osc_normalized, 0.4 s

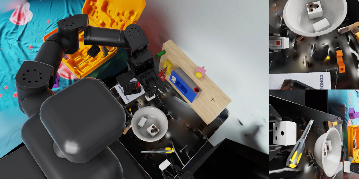R 235 -199 19, 6 86 -50, 100 -7 -1, 43. L 406 107 94, -6 -38 -92, 20 90 -38, 21. Camera 33 -205 1086, 30 34 -89, 75 -66 0

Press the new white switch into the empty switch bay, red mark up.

[0.000, 0.000, 0.000, 0.000, 0.000, 0.000, 1.00, 0.032, -0.039, 0.082, -0.304, 0.113, 0.320, 1.00]
